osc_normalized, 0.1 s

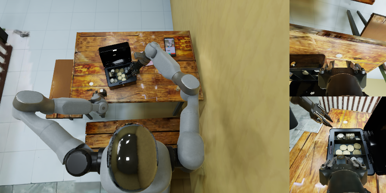R 597 62 66, -14 58 -80, 97 24 0, 30. L 495 261 40, 65 15 -74, -22 98 0, 43. Camera -41 -23 1238, 37 -2 -93, -3 -100 1

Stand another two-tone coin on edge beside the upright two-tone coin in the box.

[0.003, 0.002, -0.010, 0.000, 0.000, 0.000, 1.00, 0.000, 0.000, 0.000, 0.000, 0.000, 0.000, 0.17]
